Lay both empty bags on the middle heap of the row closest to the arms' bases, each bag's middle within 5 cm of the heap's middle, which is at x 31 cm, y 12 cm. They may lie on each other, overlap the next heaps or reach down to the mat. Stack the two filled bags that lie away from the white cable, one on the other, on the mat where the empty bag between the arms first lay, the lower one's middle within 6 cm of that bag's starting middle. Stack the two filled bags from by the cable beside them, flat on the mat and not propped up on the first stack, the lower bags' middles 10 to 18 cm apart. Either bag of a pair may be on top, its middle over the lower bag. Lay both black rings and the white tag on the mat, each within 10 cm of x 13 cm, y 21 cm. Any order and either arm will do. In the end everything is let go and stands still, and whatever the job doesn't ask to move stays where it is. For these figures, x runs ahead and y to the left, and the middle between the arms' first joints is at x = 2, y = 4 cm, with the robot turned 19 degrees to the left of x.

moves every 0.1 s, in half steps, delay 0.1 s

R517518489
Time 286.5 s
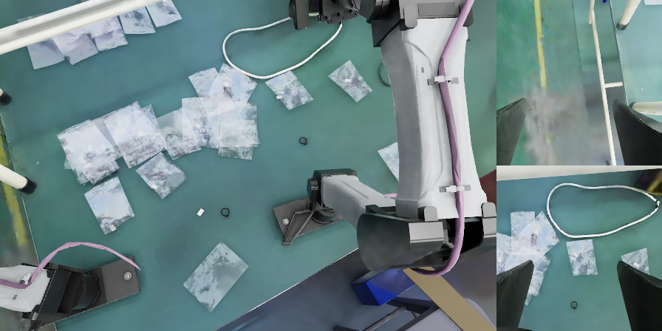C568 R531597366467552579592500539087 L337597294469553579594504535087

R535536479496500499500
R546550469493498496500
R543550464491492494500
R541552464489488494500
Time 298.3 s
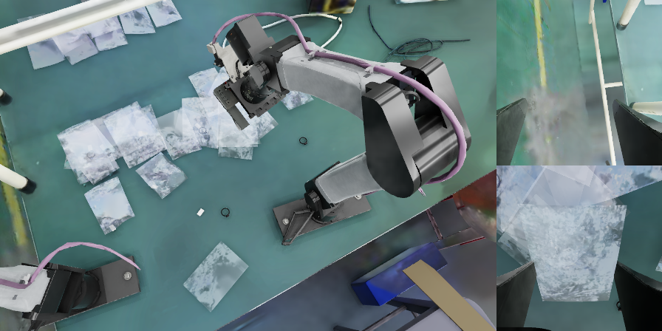C568 R504663348471592527573503569078 L337597294469553579594504535087

R415474514512510503500
R413474514511510504500
R411474514513510505500
R409476513513508505500
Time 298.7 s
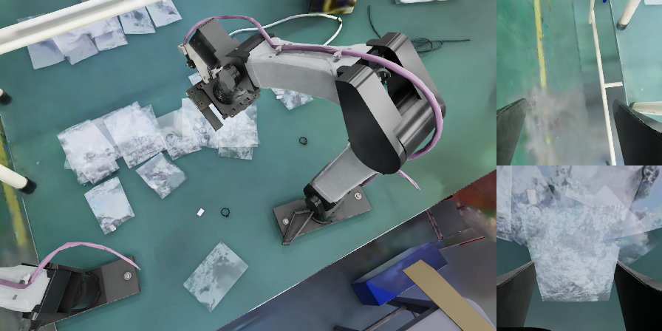C568 R490663348470592527572503570078 L337597294469553579594504535087

R409476513511508504500
R439476517511510504500
R445480517511510506500
R448482515511508506500
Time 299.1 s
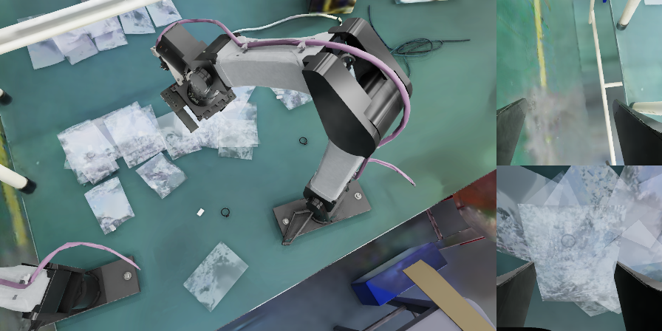C568 R478663347470591527571502570078 L337597294469553579594504535087

R440484514511506504500
R456482513509506504500
R468486516511508504500
R474490517511508504500
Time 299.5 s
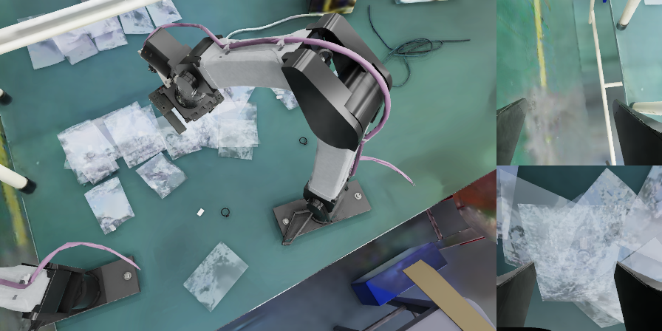C568 R472665347469591528571502571078 L337597294469553579594504535087

R476496515509508504500
R479496512508508502500
R481494512509508504500
R483492513509506504500
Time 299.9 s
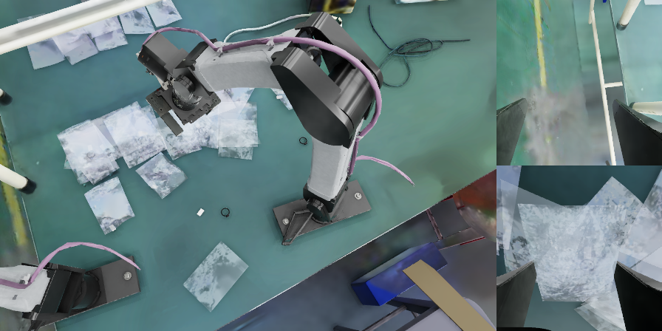C568 R470668347469591528571502570078 L337597294469553579594504535087

R487494512509506504500
R494502509508506500500
R496500509506506499500
R496500507506506499500
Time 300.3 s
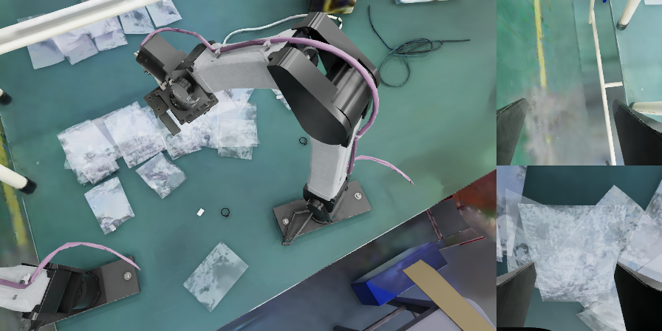C568 R468668348468590530572502570078 L337597294469553579594504535087

R497498505506506501500
R497498505506506501500
R499498506506506501500
R499498504504504499514
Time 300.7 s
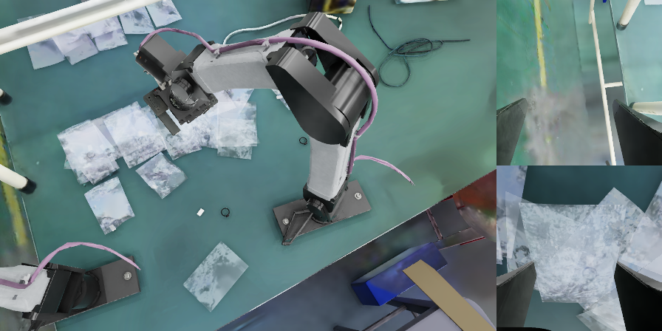C568 R468668348468590531572502569078 L337597294469553579594504535087

R502498502504504499509
R502498502502502498507
R503496503
R504498501
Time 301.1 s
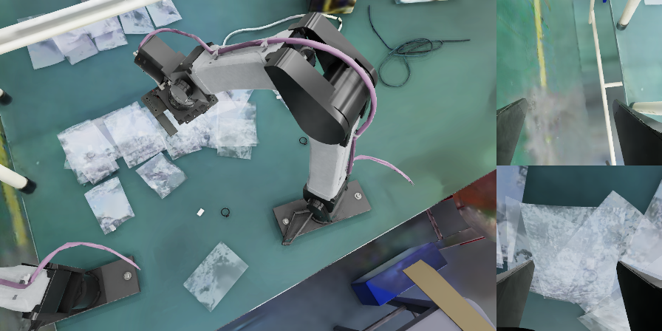C568 R467668349468589532573501568086 L337597294469553579594504535087

hold
hold
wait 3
R492470500503500505500
R481442502506500511500
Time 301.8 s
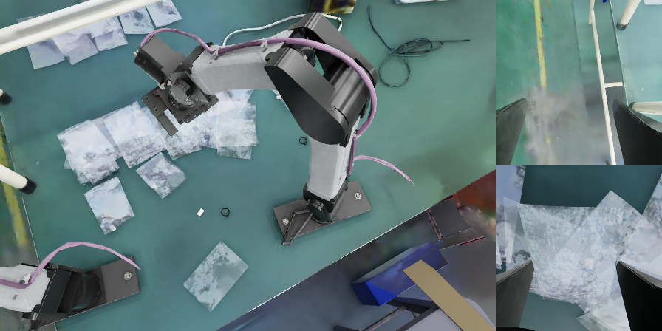C568 R468669349469589533573501568086 L337597294469553579594504535087

R490438479505488507500
R499434459503476507500
R502444443501464504500
R509464432500456502500
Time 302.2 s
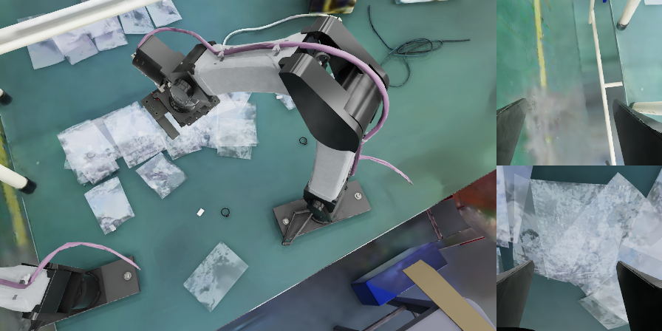C568 R469663344468590531569500572086 L337597294469553579594504535087

R515484421498450500500
R516490416496448499500
R515488413496446499500
R512486415496444501500
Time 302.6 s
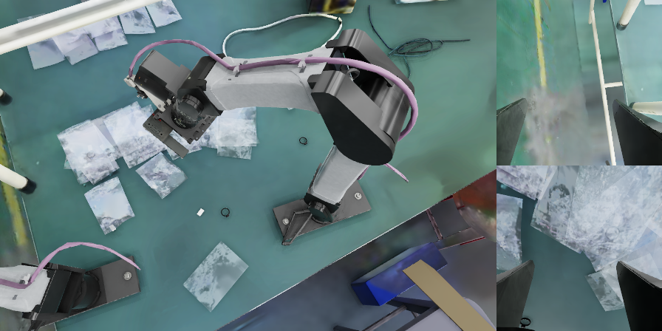C568 R473662332465591522552499586086 L337597294469553579594504535087

R513488413498442502500
R515490413498442502500
R515490411498442502500
R515490413496444501500
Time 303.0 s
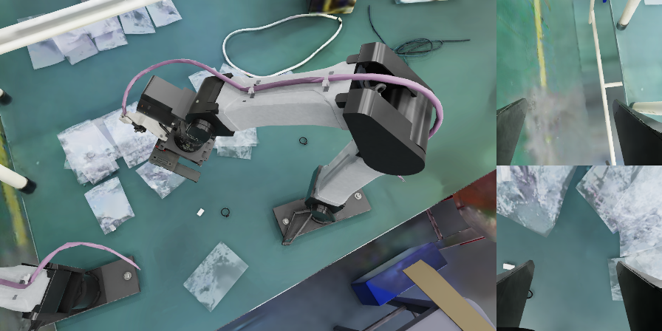C568 R476662318462592511526499597086 L337597294469553579594504535087

R515490413496444501500
R515492413496444501500
R515492411498444502500
R517492412498446502500
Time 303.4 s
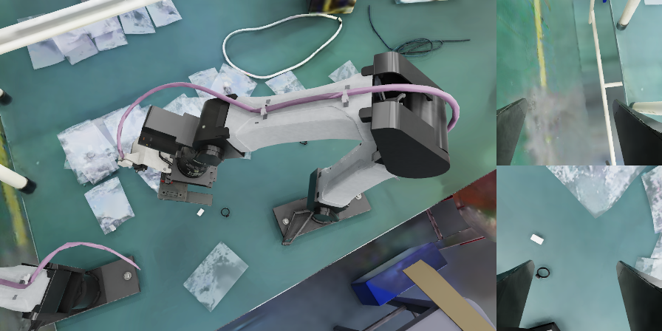C568 R478662305463593500498499600086 L337597294469553579594504535087

R519492414496446499500
R519492414496446499500
R519494414496446499500
R519492412496446501500
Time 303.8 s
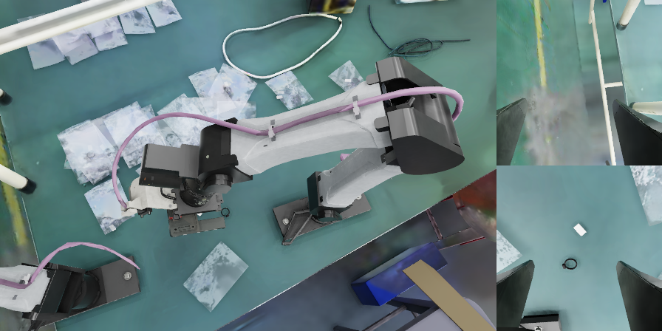C568 R481662291467594490471500596086 L337597294469553579594504535087

R521492412496448499500
R521492412496448499500
R519494412496448499500
R516494416496450499500
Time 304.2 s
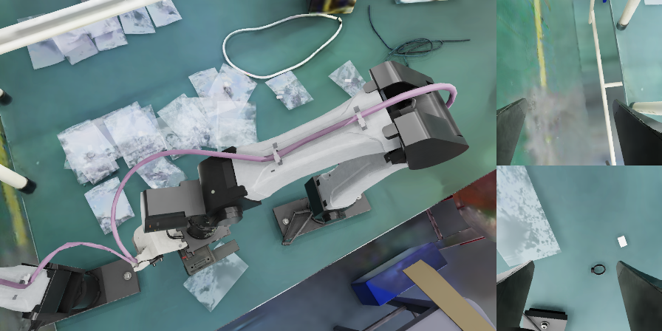C568 R485662277472594482445500584086 L337597294469553579594504535087

R507494440496464499500
R502496445496470501500
R497496446495476503500
R496496442495476503500
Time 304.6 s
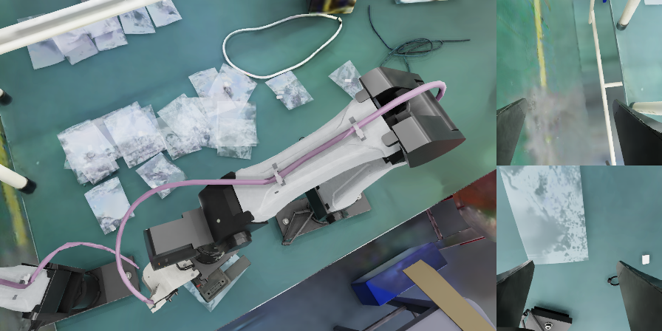C568 R489664268479595479431501572086 L337597294469553579594504535087

R490494453495482503500
R485498464495488505500
R482500471492494507500
R482502478493496505500
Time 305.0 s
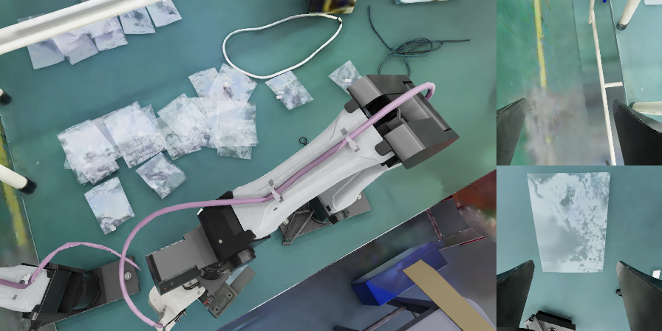C568 R490665263481595477425501566086 L337597294469553579594504535087

R491508484
R497514485
R499516485
R504520489
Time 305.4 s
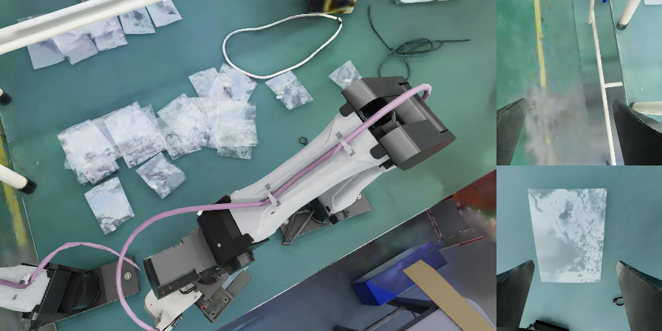C568 R488666261478594475424500565086 L337597294469553579594504535087

R504514491
R504508493
R500504492
R500504492
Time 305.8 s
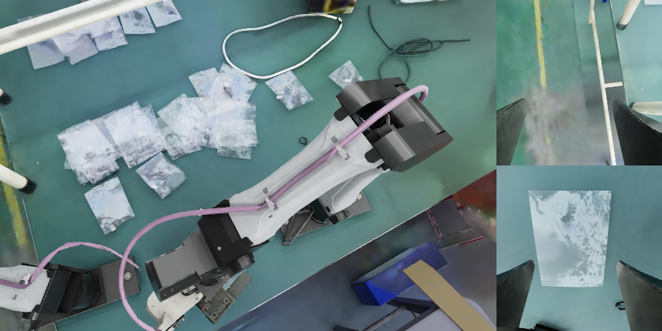C568 R489668261479595476424500565086 L337597294469553579594504535087

R500504492
R502502492
R501500494
R501500494
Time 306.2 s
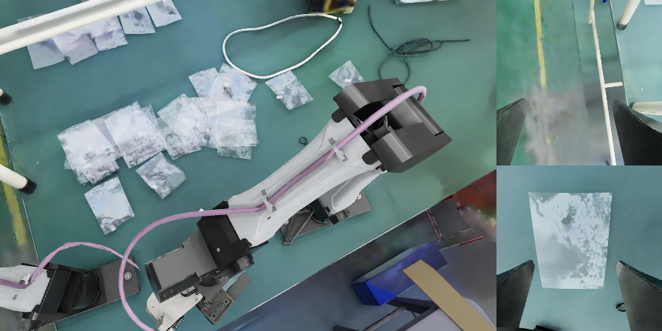C568 R488669260479595475424500565086 L337597294469553579594504535087

hold
hold
hold
hold
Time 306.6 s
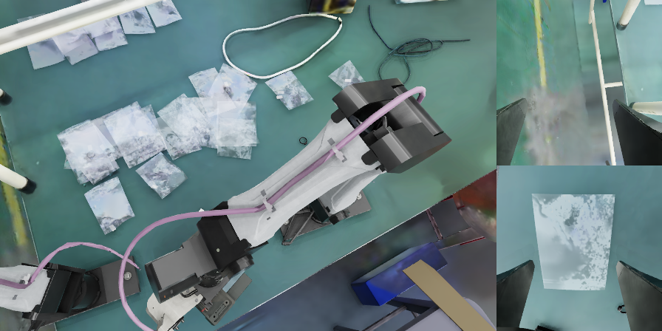C568 R489669260480595474424501565086 L337597294469553579594504535087

hold
R502506498
R505512497500498500500
R506516499
R506518501
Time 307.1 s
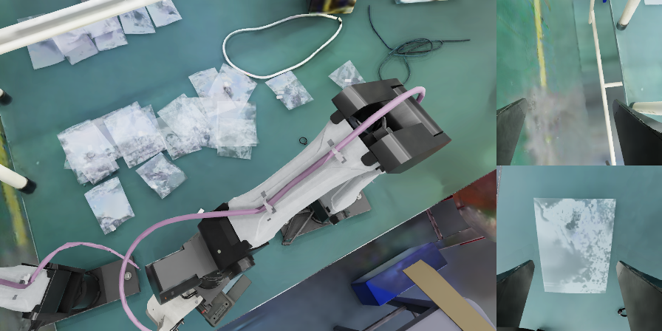C568 R488669259479594473424501564086 L337597294469553579594504535087

R503518503
R505520503
R505516505
R505516505
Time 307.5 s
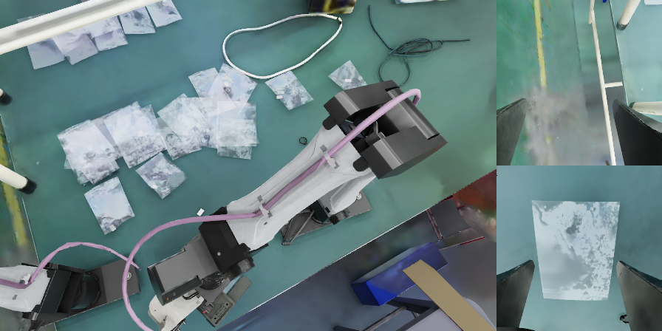C568 R489672259479594474423501564086 L337597294469553579594504535087

R503516505502502498500
R505514505
R503510505
R499504504
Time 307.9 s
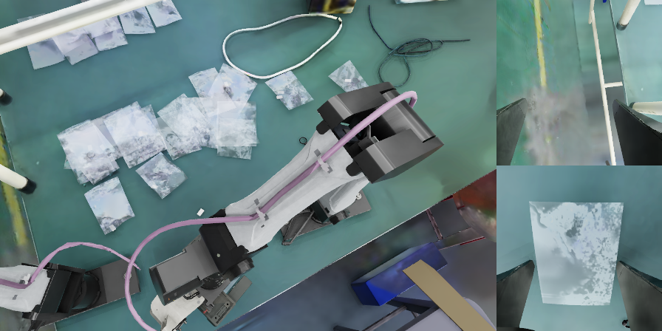C568 R489674259480594474424502565086 L337597294469553579594504535087

R499502504
hold
R497500503500500502494
R497500503500500502494
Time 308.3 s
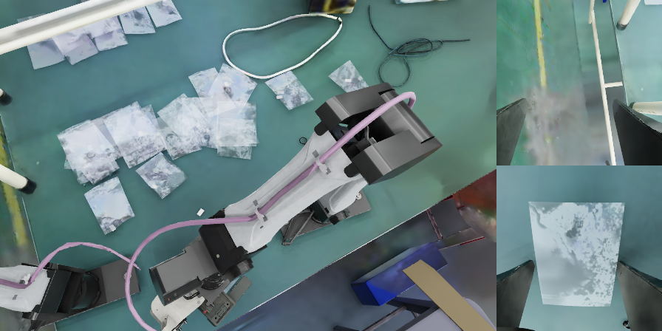C568 R489675259480595474424502565085 L337597294469553579594504535087

R499500504502500500488
R501500504502500500488
R501500504502500500488
R501500504502500500494
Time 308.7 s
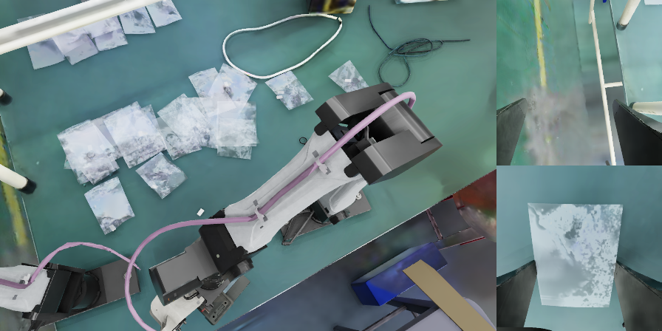C568 R489675259480594474424502565078 L337597294469553579594504535087

R501500504502500500494
R501500504502500500494
R501500504502500500504
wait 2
R489476496497500505500
R476454487494500511500
R470426489491512514500
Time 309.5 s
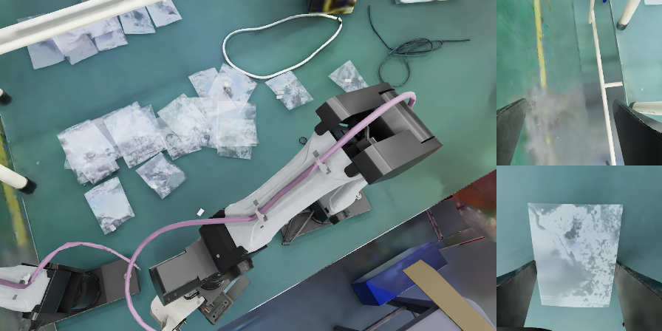C568 R489674259481595474424502565078 L337597294469553579594504535087

R457402489488524518500
R457402511488536516500
R464416535492544510500
R471440559495548505500
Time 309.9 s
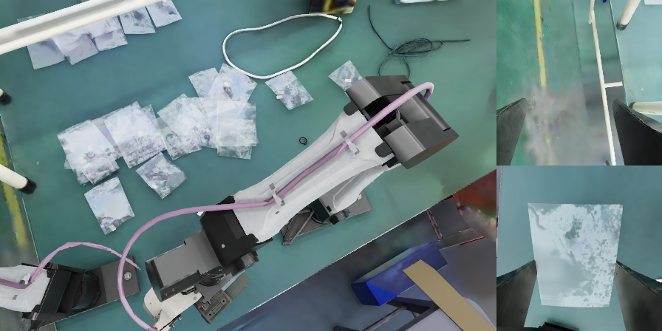C568 R489665261477594475430502571078 L337597294469553579594504535087

R471454567497548505500
R465464568496548509500
R464468572496548509500
R464474574496548509500
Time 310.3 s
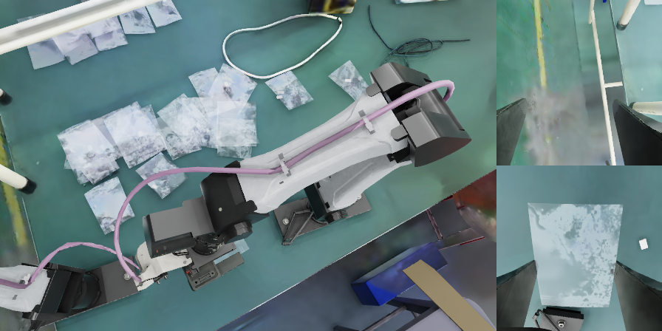C568 R487661273472594482450502587078 L337597294469553579594504535087

R467480579496548509500
R467482579497548512500
R467482579497548512500
R467486579499548512500
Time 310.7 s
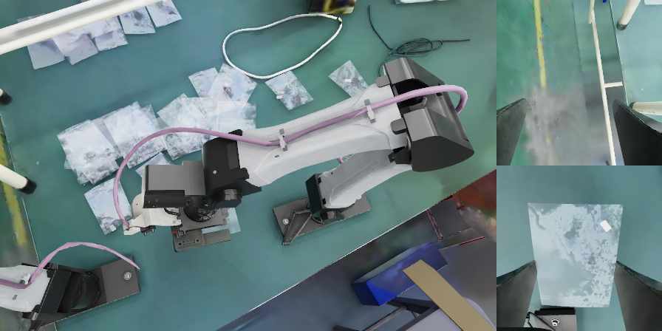C568 R484660286467594489474502597078 L337597294469553579594504535087

R468488581500548510500
R468488583500548510500
R465490585500548508500
R461490584500548508500
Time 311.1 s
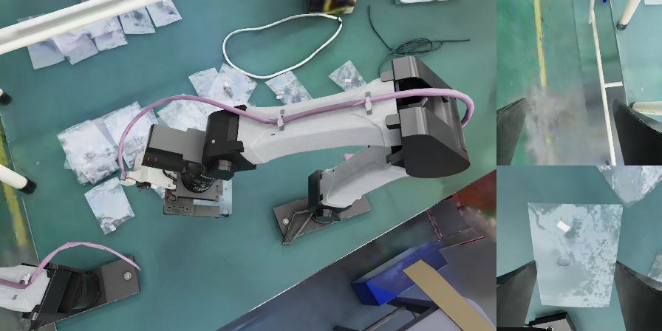C568 R481659300463593498499501600078 L337597294469553579594504535087

R457486585502548511500
R452478588503550513500
R451476592503550513500
R453478592503550513500
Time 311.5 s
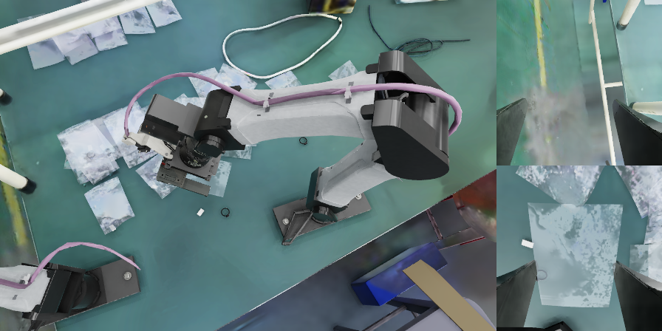C568 R479661312463593508523501597078 L337597294469553579594504535087

R453478594503550513500
R455478595505550513500
R455478597506552511500
R456480597506552511500
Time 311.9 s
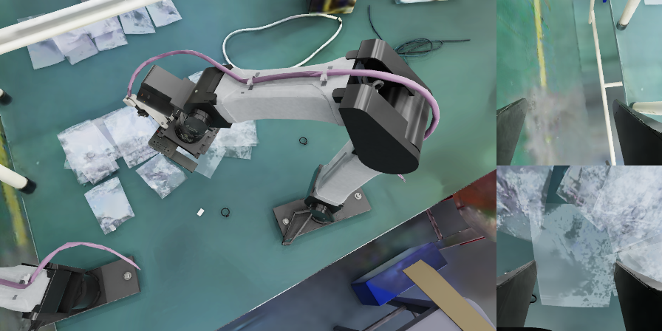C568 R475660325465592518547501588078 L337597294469553579594504535087

R456482597508552512500
R464482572506538511500
R465482568506530510500
R465484566506524510500
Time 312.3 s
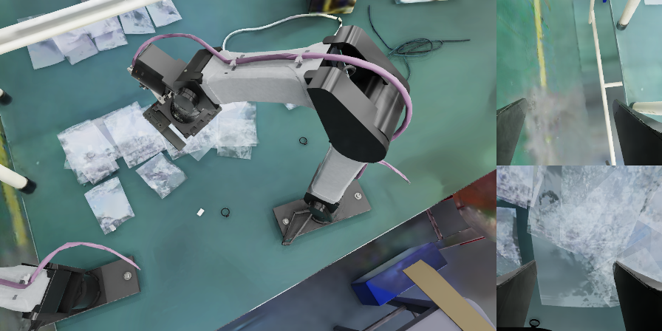C568 R472661336469591526564500576078 L337597294469553579594504535087

R467486569506522510500
R472486553507518508500
R473490547507512508500
R472492543506508510500
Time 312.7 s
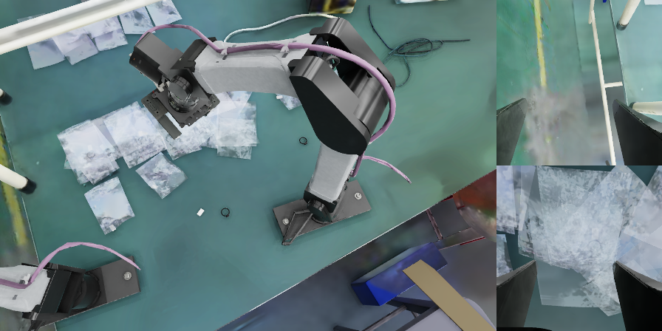C568 R470661343471591530571500571078 L337597294469553579594504535087

R474496544505506507500
R475496540505504507500
R474492535505502507500
R476494527505502507500
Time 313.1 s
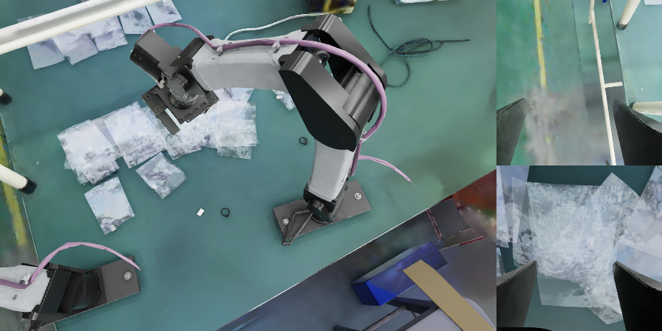C568 R470663346472591531572499569078 L337597294469553579594504535087

R476496526504502509500
R478500524505502507500
R484500519503502507500
R486500515
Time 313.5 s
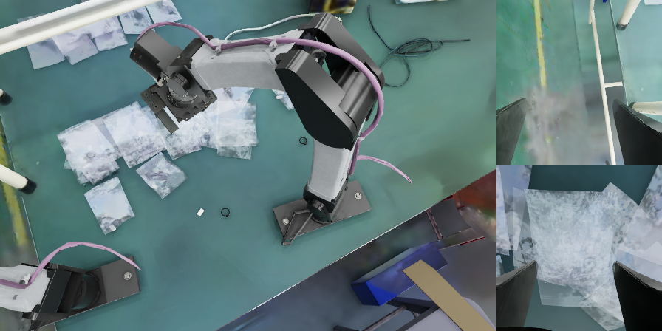C568 R468664347470590532573500569078 L337597294469553579594504535087

R488500516
R488500516
R489502514502500502514
R489502514502500502509
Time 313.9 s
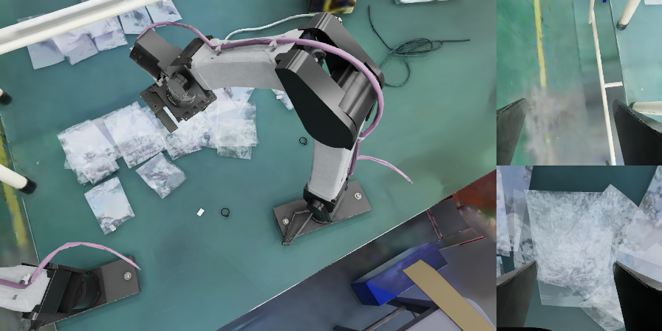C568 R468664348470590532573500569079 L337597294469553579594504535087

R491500512502500502507
R492492509
R490490506
R491490504
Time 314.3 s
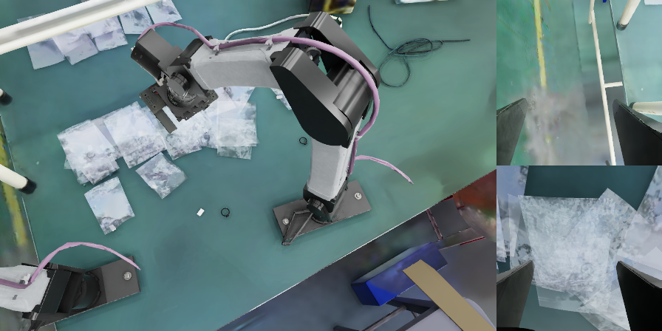C568 R468665349470590532573500568086 L337597294469553579594504535087

R491490504
R493494503
R498496502
R500500500
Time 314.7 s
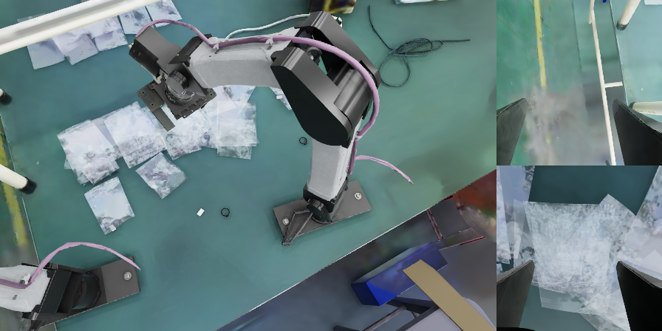C568 R467664350469589533573500568086 L337597294469553579594504535087

hold
R487474501503500505500
R475446503506500510500
R478450471498498502500
R491466439490496490500
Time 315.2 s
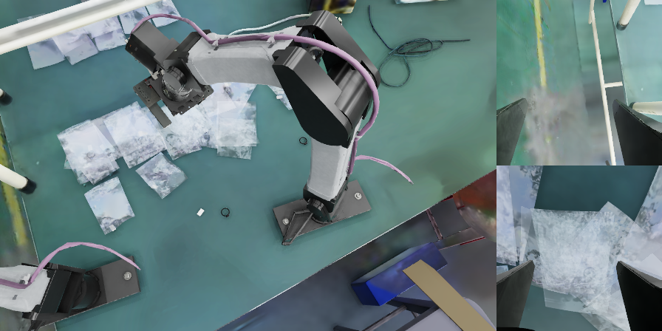C568 R465661350467588533573501569086 L337597294469553579594504535087

R488486414485492484500
R478494413486492487500
R473506416486494489500
R475516417485494486500
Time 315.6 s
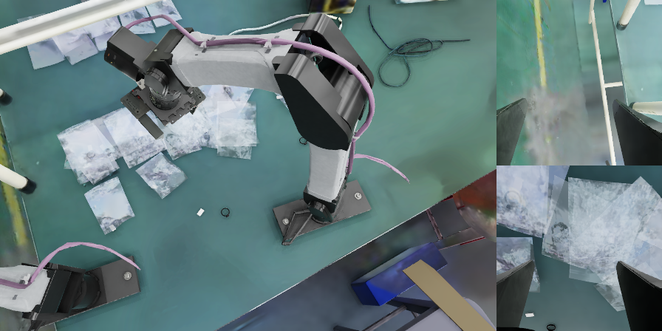C568 R463657339473593525568500573086 L337597294469553579594504535087

R473520414485494484500
R473518416485496486500
R483512439490498492500
R487514446493502494500
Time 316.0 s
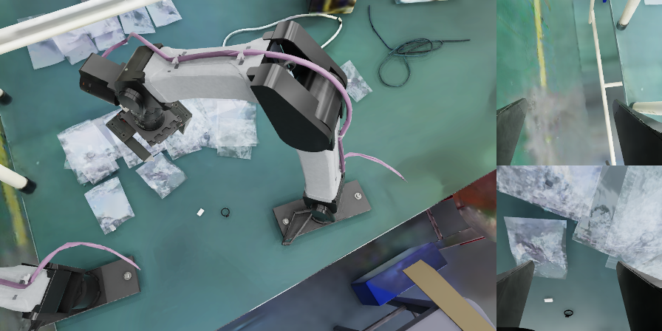C568 R458660327479596517564500577086 L337597294469553579594504535087

R490514451
R489516448
R493516458
R496520471
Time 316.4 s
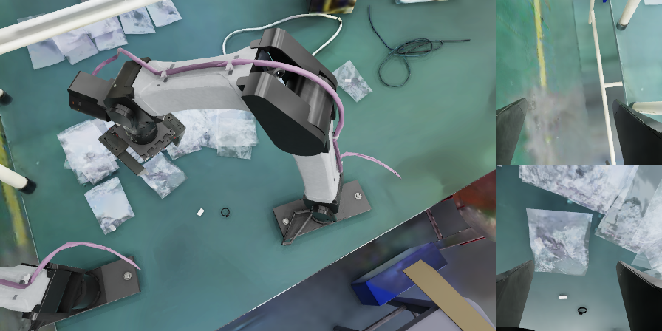C568 R456661320480597515564502577086 L337597294469553579594504535087

R498522479
R501524484
R506528483
R510532484501502494500
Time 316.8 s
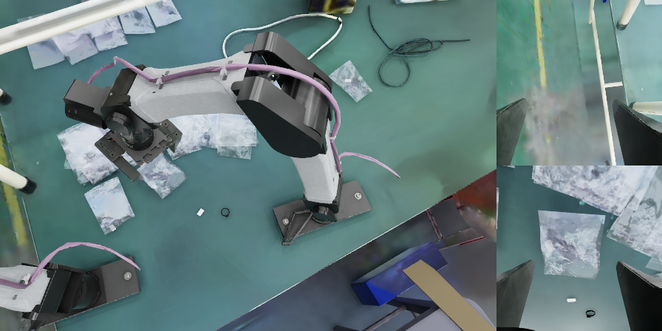C568 R454662318478597514564503576086 L337597294469553579594504535087

R514536483502502492500
R520536482502502490500
R524532485502502490500
R523528487502502490500
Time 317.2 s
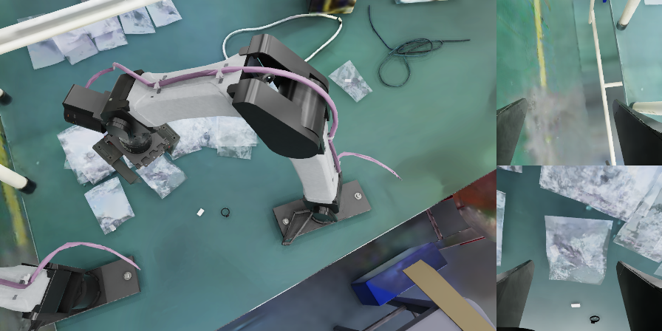C568 R452664317477596515564504576086 L337597294469553579594504535087

R523524491502502490500
R521522490502502490500
R521522490502502490500
R521522490502502490500
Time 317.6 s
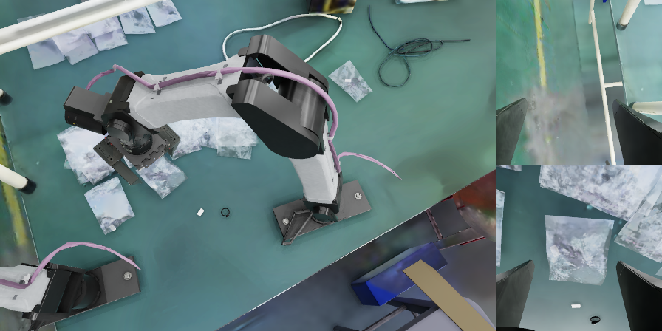C568 R452665316477596515565504576086 L337597294469553579594504535087

R520520492502502492500
R513512497
R506504499
hold
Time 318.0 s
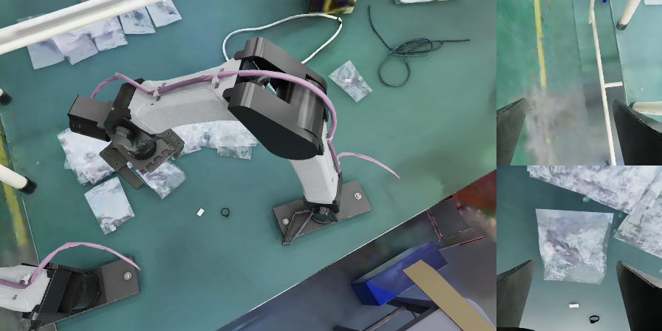C568 R455667315481597515565501576086 L337597294469553579594504535087

hold
hold
R504508491498498500500
R508514483
R505516485
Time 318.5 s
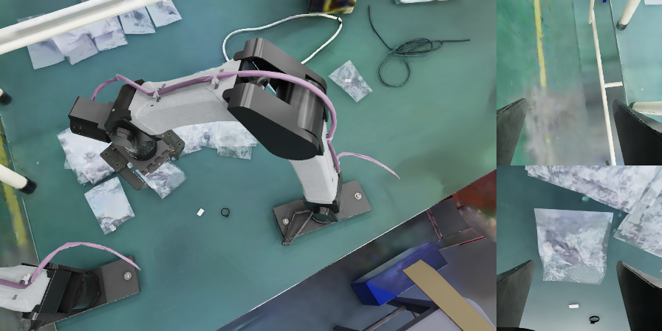C568 R456668315482597516565500576086 L337597294469553579594504535087

R500512492
R496512499
R500518502
R502518500
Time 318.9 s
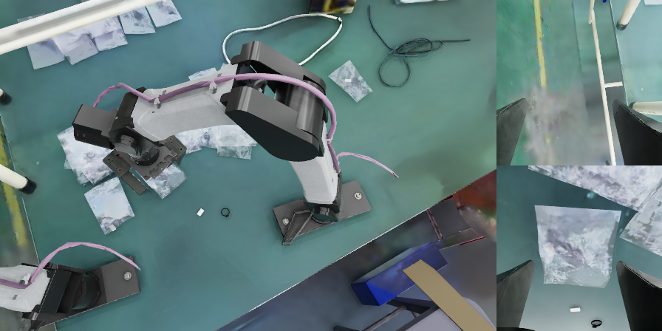C568 R456671314481597515565501576086 L337597294469553579594504535087

R504520501
R500518502
R500518502
R502514502
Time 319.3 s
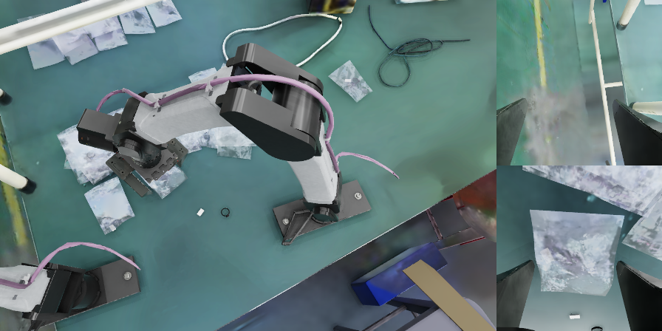C568 R456674313481597515565501576086 L337597294469553579594504535087

R499508504
R495502503
R495500505
R493498505
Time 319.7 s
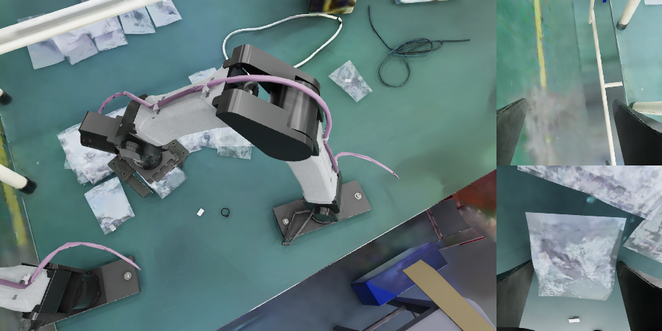C568 R457675313482597515565500576086 L337597294469553579594504535087

R493496505500502502494
R493496505500502502494
R493496505500500502488
R493496505500500502488
